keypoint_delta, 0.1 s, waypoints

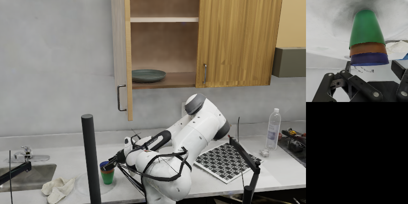R -260 794 1299, -80 54 26, -31 -1 -95, 88. Camera 907, 0 32 95, 100 0 0

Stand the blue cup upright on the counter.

R502504505500496500500500509
